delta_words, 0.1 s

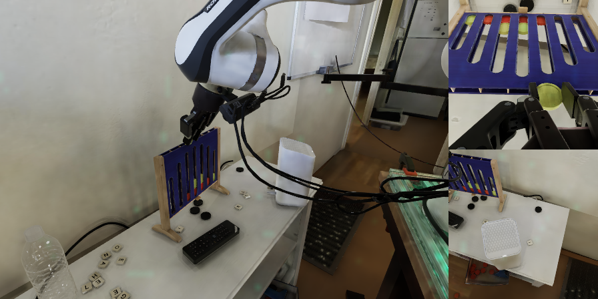R -87 248 615, -40 88 26, -51 3 -86, 31. Camera 515, 0 42 91, 100 0 0

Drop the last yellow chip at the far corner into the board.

R left 11 up 11 away 1 tipleft 3 close 31
